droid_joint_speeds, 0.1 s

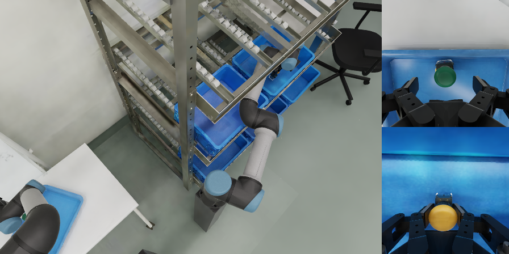R joints -69 -182 16 -103 -262 111, 236 -1136 114, 14 3 -99, 0 100 3, 32. L joints -170 -52 94 -132 -90 -18, 620 497 104, 0 0 -100, 48 -88 0, 85. Camera -139 68 1476, 32 -34 -88, -72 -69 0

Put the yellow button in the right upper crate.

[0.00, 0.00, -0.02, 0.02, 0.00, 0.00, 1.00, 0.00, 0.00, 0.00, 0.00, 0.00, 0.00, 0.01]
